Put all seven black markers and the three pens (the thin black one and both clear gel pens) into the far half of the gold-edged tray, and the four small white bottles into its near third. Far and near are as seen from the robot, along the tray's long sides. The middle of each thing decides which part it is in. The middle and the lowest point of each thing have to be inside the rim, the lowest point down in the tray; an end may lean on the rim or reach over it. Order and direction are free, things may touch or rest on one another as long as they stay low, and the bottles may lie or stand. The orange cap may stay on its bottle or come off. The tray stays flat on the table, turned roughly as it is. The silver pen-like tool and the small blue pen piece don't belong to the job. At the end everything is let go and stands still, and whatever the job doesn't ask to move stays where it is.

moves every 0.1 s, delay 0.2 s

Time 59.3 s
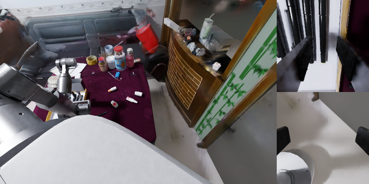C549 R630708254524590536582502442093e578658158 L382702405498600501600502500032e407646333 E534549

L546505470499541503500e486517461
L556509458498545501500e485515458
L559510449497544499500e486513457
L555510444496539497500e487510462
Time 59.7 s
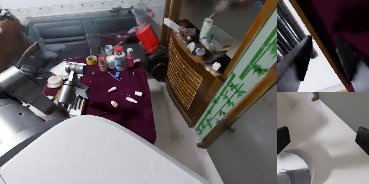C549 R630708254524590536582502442093e578658158 L402703394495600505581507442032e403652319 E534549

L544506450496530496500e490507469
L526504467497518498500e494504482
L509502487499506499500e498501492
L501501498
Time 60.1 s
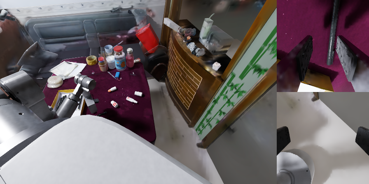C549 R630708254524590536582502442093e578658158 L421706374500600501547500412032e399655307 E534549

hold
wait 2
L500506499
L500512499
L500514499
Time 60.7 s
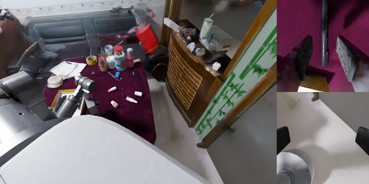C549 R630708254524590536582502442093e578658158 L421707373500600500547500412032e398655305 E534549

L499514500
L499514500
L499512500500501500500e508503494
L500511500e509503494
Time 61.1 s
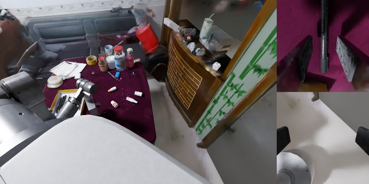C549 R630708254524590536582502442093e578658158 L421713373501600500547500412032e398656303 E534549

L501511499
L500508500
L500505500
L500503500500500500474
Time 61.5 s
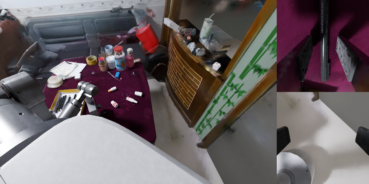C549 R630708254524590536582502442093e578658158 L421717373501600500546500411032e400656301 E534549

L500502500500500500474
L500501500500500500492e507502498
Le509502498
L501495500
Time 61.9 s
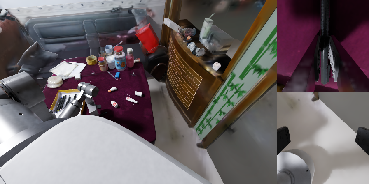C549 R630708254524590536582502442093e578658158 L421718373501600500546500411010e400656301 E534549

L501489501
L501493501
L501492500
L500488500
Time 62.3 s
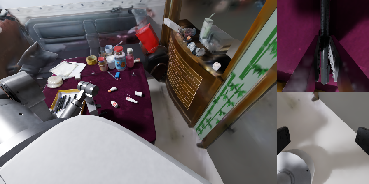C549 R630708254524590536582502442093e578658158 L421715373500600500546500411010e402657301 E534549

L500487500
L500486500e511501503
L500486501e513501504
L501487501
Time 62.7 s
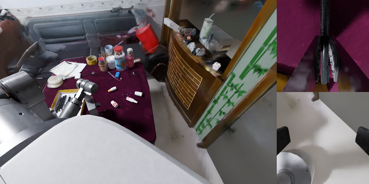C549 R630708254524590536582502442093e578658158 L421709373500600500546500411010e404657303 E534549

L500487500
L500487500
L501493500
Le506501500
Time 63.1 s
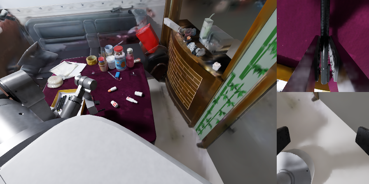C549 R630708254524590536582502442093e578658158 L421704373500600500546500411010e406657304 E534549

Le505501500
hold
hold
hold
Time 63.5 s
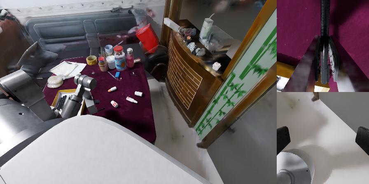C549 R630708254524590536582502442093e578658158 L421703373501600500546500411010e407657305 E534549

L495500505500498501491e500500503
L480501517501491503491e500498511
L461500532502482504491e499495520
L445498542503475505491e498492529
L434497546504470505491e498489535
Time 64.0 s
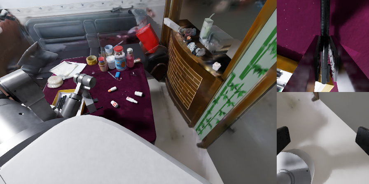C549 R630708254524590536582502442093e578658158 L412704380497600501558502419010e407655310 E534549

L428496542503467503491e498486539
L427496535503465501491e499483541
L434498527502465499491e499481540
L445501519501467497491e498480538
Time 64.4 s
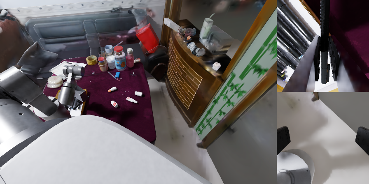C549 R630708254524590536582502442093e578658158 L382703397491600502590509457010e406649325 E534549

L457503513501471495491e499481533
L470505508501476494491e499483527
L482505504501483495491e499487519
L491503503501490497491e500492511
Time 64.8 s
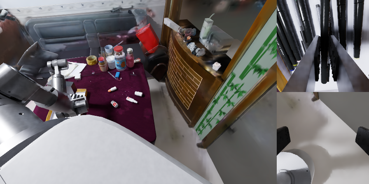C549 R630708254524590536582502442093e578658158 L362704403497600500600503500010e406642338 E534549

L497501501500496499491e499497505
hold
hold
hold
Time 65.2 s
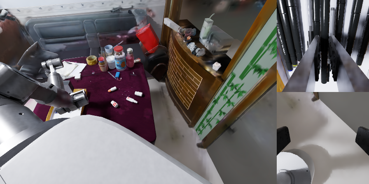C549 R630708254524590536582502442093e578658158 L360705403500600500600500509010e406640342 E534549

hold
L500506500
L501511500
L501511499
L500510499
L500509499
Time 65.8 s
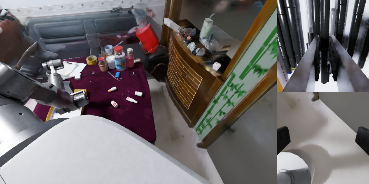C549 R630708254524590536582502442093e578658158 L360708404499600500600501509010e406640342 E534549

L501508499
L501507500
L500506500
L500505500
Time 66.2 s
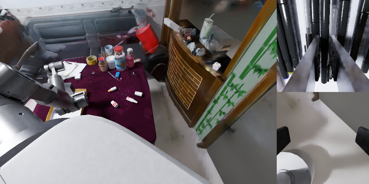C549 R630708254524590536582502442093e578658158 L360712403499600500600501509010e406641341 E534549

L500505500
L501505500
L500502500500500500514
L500500500500500500509
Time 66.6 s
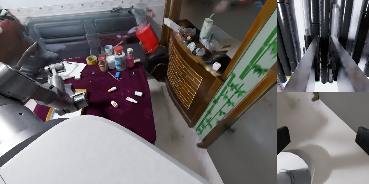C549 R630708254524590536582502442093e578658158 L360714403499600500600501509010e406641340 E534549

L500494500
L500488500
L500486500
L500492500
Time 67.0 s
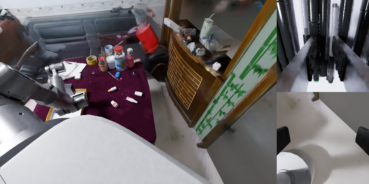C549 R630708254524590536582502442093e578658158 L360712403500600500600500509020e406641340 E534549

L500498500
hold
hold
hold
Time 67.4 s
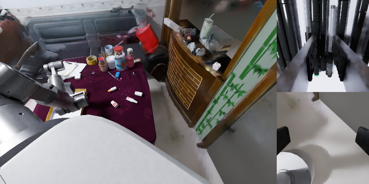C549 R630708254524590536582502442093e578658158 L360710403500600500600500509020e406641341 E534549

L502499502500502500500e500500500
L506497506501508501500e500501499
L512494512501516502500e500502498
L520491516501524503500e500502499
L527490519501530503500e500502498
L536491520500535503500e500503498
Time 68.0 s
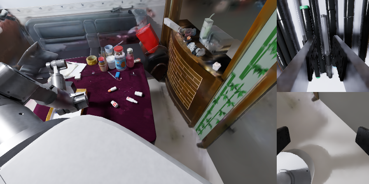C549 R630708254524590536582502442093e578658158 L365706408497600502599504485020e406641340 E534549

L546491519500540504500e501503497
L555493516500544504500e503505496
L564496511499546503500e503504496
L570498504498548502500e503504497
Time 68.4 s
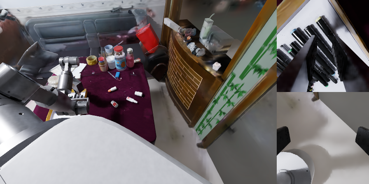C549 R630708254524590536582502442093e578658158 L385702417493600506572509431020e407642339 E534549

L574500496497549502500e505504497
L575503487497548501500e505505496
L573505480496547500500e505505496
L568506474496544500500e506504497
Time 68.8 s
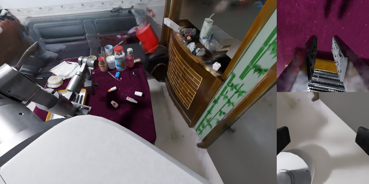C549 R630708254524590536582502442093e578658158 L417702416495600507505507400020e408644338 E534549

L562505471496539499500e506504496
L552505470496533499500e505504496
L541504473497528499500e504504496
L529503478498521499500e502503497
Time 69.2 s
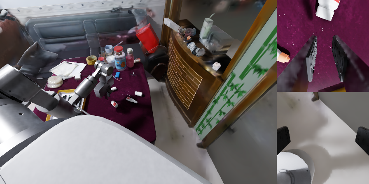C549 R630708254524590536582502442093e578658158 L444704404498600503446501416020e411646336 E534549

L517502487499511499500e501502498
L506501495499503499500e500501499
hold
hold
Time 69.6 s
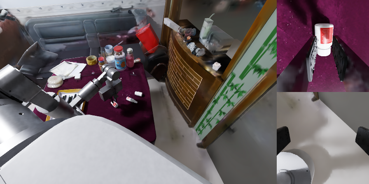C549 R630708254524590536582502442093e578658158 L452705398500600500431500428020e412647335 E534549

hold
hold
L499506500500500500539
L499512500500500500539
L499508500500500500520
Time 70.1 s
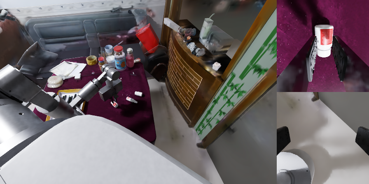C549 R630708254524590536582502442093e578658158 L452706398500600500431500428039e411647335 E534549

L500504500
L500504501
L500509501
L500513500
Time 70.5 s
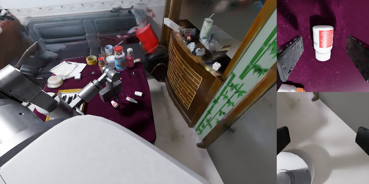C549 R630708254524590536582502442093e578658158 L452709398500600500431500428058e411647334 E534549

L500514499
L500514500
L500511500
L500507500
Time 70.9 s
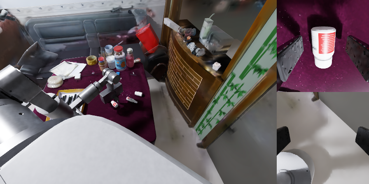C549 R630708254524590536582502442093e578658158 L452714398500600500431500428058e411648333 E534549

L500505500
L499503500500500500463
L499501500500500500463
L500501500500500500482
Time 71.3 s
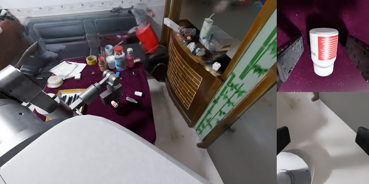C549 R630708254524590536582502442093e578658158 L452717398500600500431500428040e411648333 E534549

L500501500500500500490
L500495501500500500490
L500489503500500500490
L499493501
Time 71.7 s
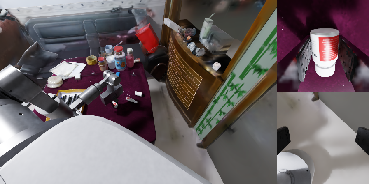C549 R630708254524590536582502442093e578658158 L452717398500600500431500428032e411648333 E534549

L499492500
L500488500
L500487500
L500487500
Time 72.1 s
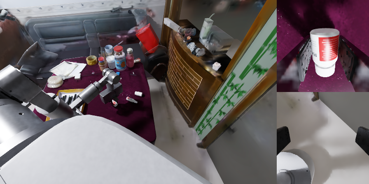C549 R630708254524590536582502442093e578658158 L452712398500600500430500428032e411647334 E534549

L500486500
L500492500
hold
hold
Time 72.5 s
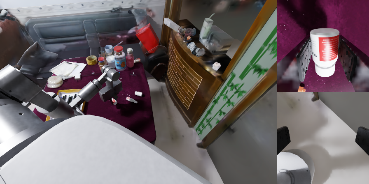C549 R630708254524590536582502442093e578658158 L452707398500600500430500428032e411647335 E534549

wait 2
L498499502500499500490e500500500
L490498506501494500490e499500499
L479497512502487500490e497501498
L467495516502481501490e496500497
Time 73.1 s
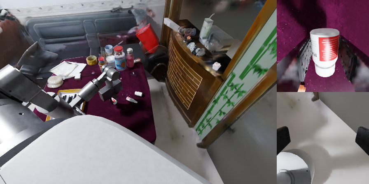C549 R630708254524590536582502442093e578658158 L451706399501600501433501425032e411647335 E534549

L457493518502476501490e495500497
L448492517503471500490e494501495
L439492515503467500490e494502493
L432493510502464500490e494501494
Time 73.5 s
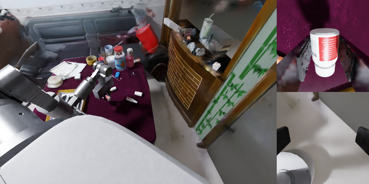C549 R630708254524590536582502442093e578658158 L432703407500600504465504406032e409647334 E534549

L427494503502461499490e494502493
L425495495502459499490e495502491
L425496487502458500490e495502492
L426498478501458499490e496502491
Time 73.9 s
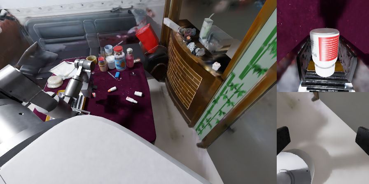C549 R630708254524590536582502442093e578658158 L401700409497600507524507403032e407647331 E534549

L429499470501459498490e497502492
L435501464500459498490e498502492
L443504459499460498490e499502493
L451505457500463498490e500502493
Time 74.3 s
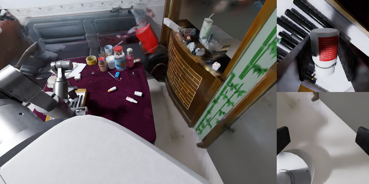C549 R630708254524590536582502442093e578658158 L370700396496600505578506438032e405648327 E534549

L459505456499466498490e501502494
L468506458499470498490e500501496
L476506463499475498490e501502496
L483505470499480498490e500501498
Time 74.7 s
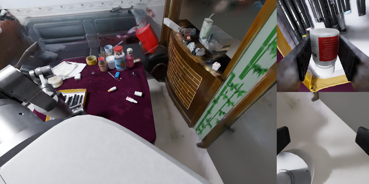C549 R630708254524590536582502442093e578658158 L350703375498600502599502490032e405649325 E534549

L489504478500485498490e500501498
L494503487500492499490e500500499
L497501495e499500500
hold
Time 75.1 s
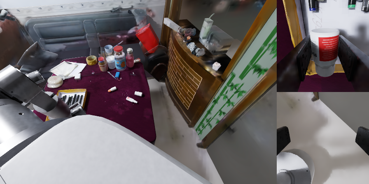C549 R630708254524590536582502442093e578658158 L346704367500600501600500508032e406650324 E534549

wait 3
L501506499
L503512498
L502508498
L500508499
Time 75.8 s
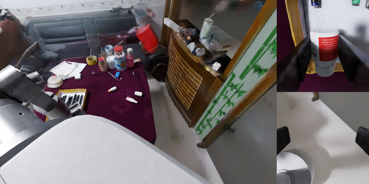C549 R630708254524590536582502442093e578658158 L347706367500600501600500509031e406650323 E534549

L500512500
L500513500
L500514500
L500514500
